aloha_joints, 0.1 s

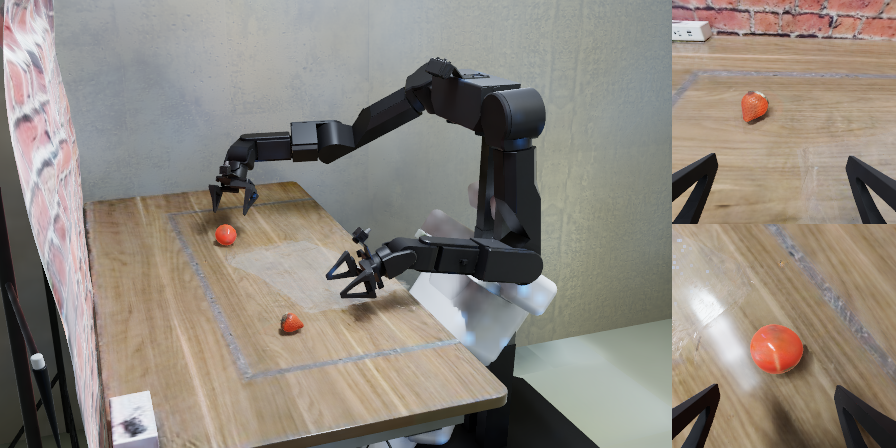R joints -52 34 21 -37 -31 70 47, 579 -339 89, 34 48 -81, 82 -57 0, 89. L joints -3 -4 1 105 5 -1 -31, 450 223 75, 94 -2 -33, -2 -100 1, 99. Camera 984 1688 792, -32 -88 -34, -94 34 0
[-0.055, -0.078, 0.020, 1.830, 0.091, -0.015, -0.543, 0.99, -0.904, 0.586, 0.367, -0.654, -0.534, 1.219, 0.825, 0.89]

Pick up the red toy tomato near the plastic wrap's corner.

[-0.055, -0.078, 0.020, 1.830, 0.091, -0.015, -0.543, 0.99, -0.915, 0.560, 0.389, -0.618, -0.437, 1.197, 0.717, 0.89]
